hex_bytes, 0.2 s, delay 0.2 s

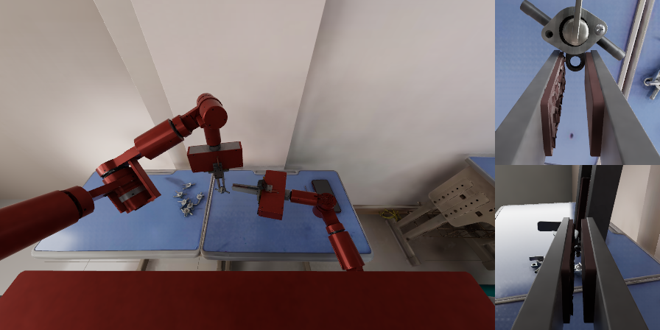R -41 495 339, -97 7 22, 22 0 97, 3. L -96 513 362, 2 99 -12, -99 0 -16, 11. Base. Head 0 48. Camera 637, 0 74 67, 100 0 0

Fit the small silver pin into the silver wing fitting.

8737EE86F8228177DEFFF800800800800800800FFF800800800800800
